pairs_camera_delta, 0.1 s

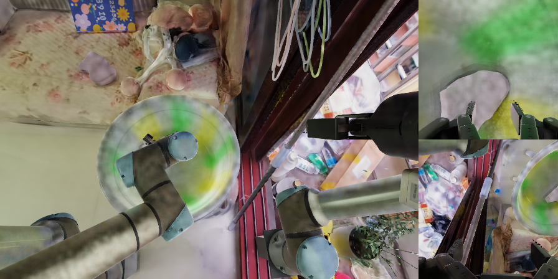R 216 -25 359, -8 -7 99, -99 7 -8, 88. L -205 41 780, -46 8 88, -69 -65 -31, 50. Camera 1174, 5 -39 -92

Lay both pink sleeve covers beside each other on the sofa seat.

L: position x=+50 y=+12 z=+10 rotation rx=+0.1 ry=-0.6 rz=-1.2 grip=+1
